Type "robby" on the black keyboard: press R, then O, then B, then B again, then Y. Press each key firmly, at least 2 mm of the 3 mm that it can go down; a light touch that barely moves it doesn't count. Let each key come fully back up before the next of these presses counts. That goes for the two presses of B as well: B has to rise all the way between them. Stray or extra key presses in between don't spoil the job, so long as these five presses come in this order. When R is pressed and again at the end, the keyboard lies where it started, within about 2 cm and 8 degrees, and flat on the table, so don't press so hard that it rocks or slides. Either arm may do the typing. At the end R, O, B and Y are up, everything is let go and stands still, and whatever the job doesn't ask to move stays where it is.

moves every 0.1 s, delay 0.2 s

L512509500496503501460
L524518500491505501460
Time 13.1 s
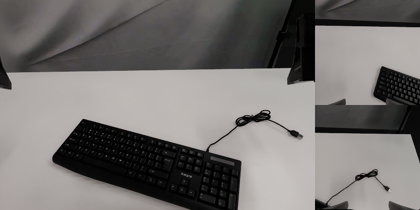C542 R571562332501566575600496502074 L428556325498569572600501502074

L534527499488507501460
L535535498485505501462
L529536495485503502483
L527537494486502503500
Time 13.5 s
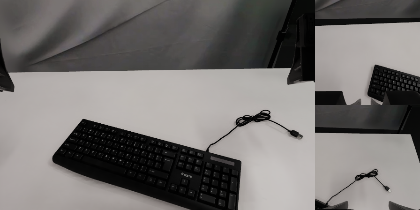C542 R571562332501566575600496502074 L436560326503572569600501494009

L526539494486502503500
L525539494486502503500
L523543494485503503500
L522546494485503503500
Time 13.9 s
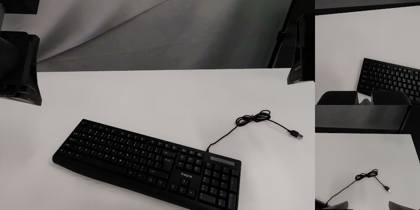C542 R571562332501566575600496502074 L447569326507580560599502487000

L520544494486503503500
L518545494487503502500
L514543495489503502500
L511540496490503502500
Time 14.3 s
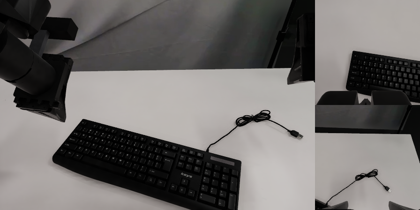C542 R571562332501566575600496502074 L455580325508587549598502481000

L510536496491503501500
L508529496493502501500
L506526496495502500500
L504524495496501500500
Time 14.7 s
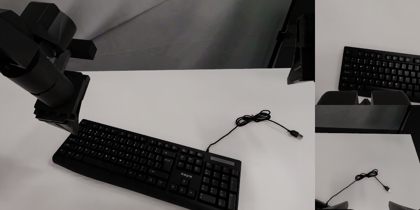C542 R571562332501566575600496502074 L458589325507591542598502479000

L503524495496501500500
L503523495496501500500
L503522495496501500500
L503522495496501501500
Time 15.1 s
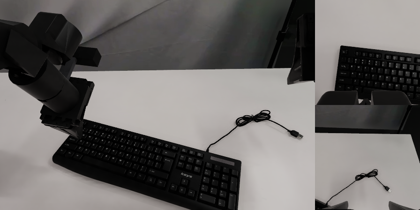C542 R571562332501566575600496502074 L459593325508591541597502478000

L503522495496501501500
L502520494496501501500
L501517494496500501500
L500514494496500501500
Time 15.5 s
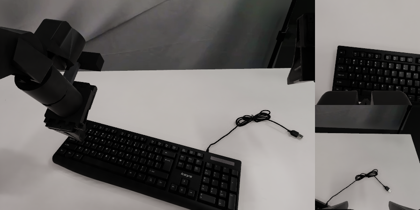C542 R571562332501566575600496502074 L460595326508591540597502477000

L500514494496500501500
L500514494496500501500
L500514494496500501500
L500512494496500500500
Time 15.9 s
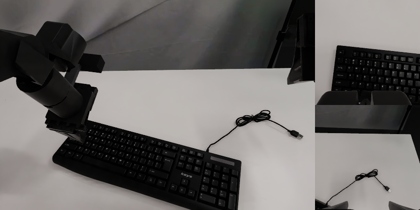C542 R571562332501566575600496502074 L460596326508591540597502477000

L500508495
L501502498
hold
hold
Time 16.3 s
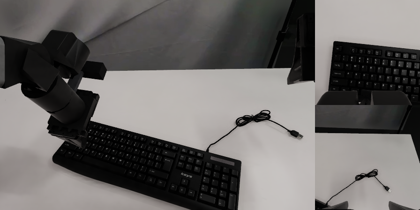C542 R571562332501566575600496502074 L460599324507593537597502477000

hold
L506501514505500498500
L513504528510501496500
L513504527510501497500
L516507532512501496500
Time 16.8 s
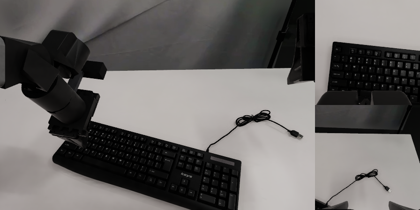C542 R571562332501566575600496502074 L460600325508592538597501477000

L518507536513501496500
L514506531511501496500
L508508520506500498500
L504507510
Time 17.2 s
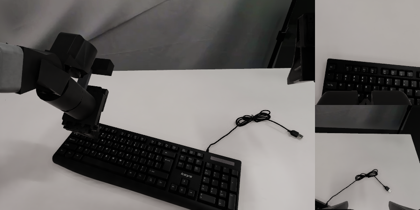C542 R571562332501566575600496502074 L465603334512587547597499476000

L501508504500500501500
L500512501
L499514498497500502500
L498514498497500502500
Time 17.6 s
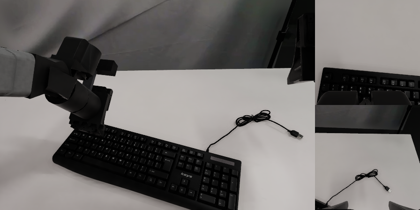C542 R571562332501566575600496502074 L466605337513586549597499476000

L498513498497500502500
L498514497496500502500
L498514497496500502500
L498515496496500502500
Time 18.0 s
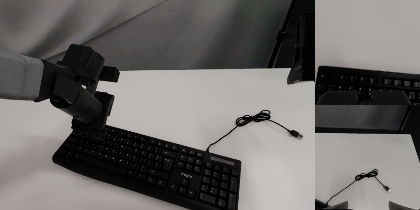C542 R571562332501566575600496502074 L466609336512588547597499476000

L499491501502500500500
L501468506508500497500
L516470501508504497500
L530472495508508497500
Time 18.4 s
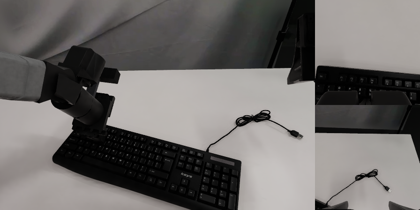C542 R571562332501566575600496502074 L466610337512588546597499476000

L541482489506512498500
L533490490504509499500
L531492491504509499500
L531492491504509498500
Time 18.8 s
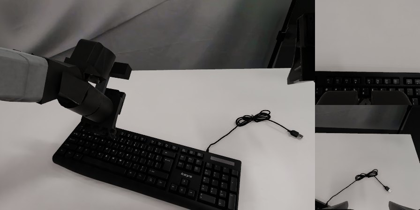C542 R571562332501566575600496502074 L476605334519585549594499467000

L537493490505510498500
L530494492504508498500
L518499496503505500500
L503505501500501501500
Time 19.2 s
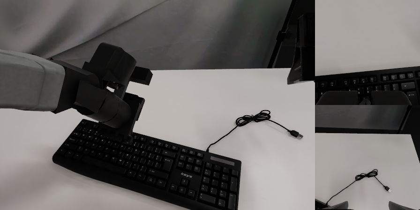C542 R571562332501566575600496502074 L487604330525584549590498457000

L496510504
L495513503498498503500
L494514502498499503500
L494514501497499503500
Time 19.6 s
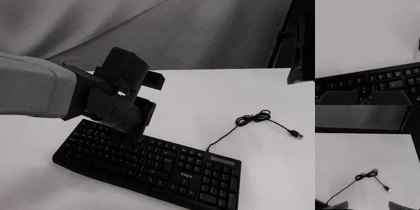C542 R571562332501566575600496502074 L491605328528583548588498453000

L494513501498499503500
L494513501498499503500
L494513501498499503500
L493515500497499504500
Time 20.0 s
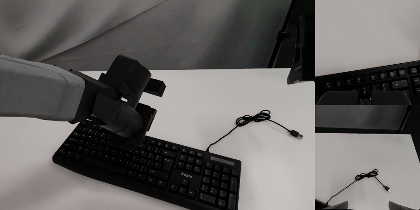C542 R571562332501566575600496502074 L490609327526585545588498453000

L496491504502499500500
L499468509508499496500
L484470505504496499500
L469474501499493502500
L462483497495492504500
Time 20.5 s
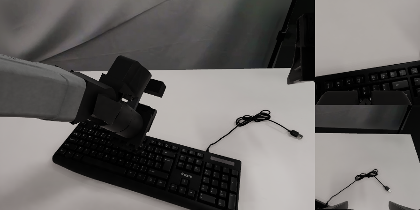C542 R571562332501566575600496502074 L490608328526585546588498453000

L454496490490491507500
L453500484488491508500
L457499484489492508500
L469501486491494506500
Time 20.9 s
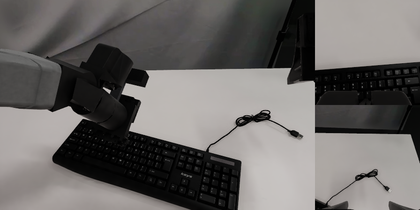C542 R571562332501566575600496502074 L480605328521587545592498461000

L481504488493497505500
L489506489494499504500
L492509491494499504500
L492513491494500505500
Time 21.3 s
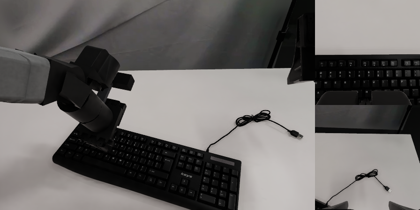C542 R571562332501566575600496502074 L473607326514591538594500466000

L492516491493500505500
L492516491493499505500
L492515492494499505500
L495491497500500501500
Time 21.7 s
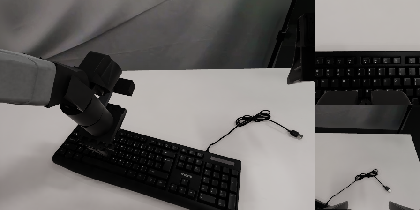C542 R571562332501566575600496502074 L472610325512593535594500466000

L497471502506499498500
L497477503505499499500
L498485503504500499500
L497499500500500501500
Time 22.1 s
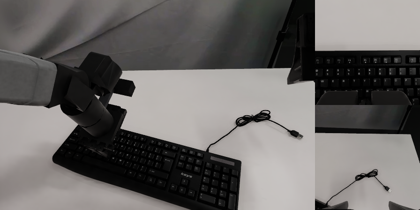C542 R571562332501566575600496502074 L472609325513593535594500466000

L496509498497500503500
L495513497496500503500
L495516496495500504500
L495515496495500504500
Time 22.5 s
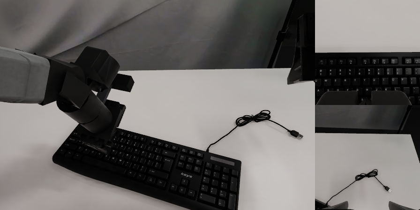C542 R571562332501566575600496502074 L472608325513592536594500466000

L495514496496500504500
L497491501502500500500
L499470506508499497500
L506471519513499495500
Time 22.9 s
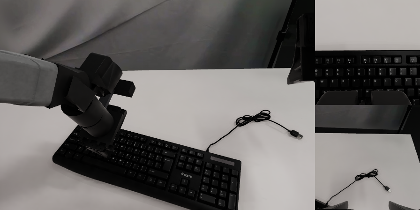C542 R571562332501566575600496502074 L472610324512593534594500466000

L513473532518500492500
L515481537518499492500
L510492527512499495500
L505501515506499498500
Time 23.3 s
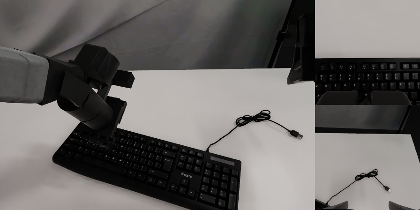C542 R571562332501566575600496502074 L474605329517589543594499466000

L500508506501499501500
L497514502498499502500
L495515499497499503500
L495514499497499503500
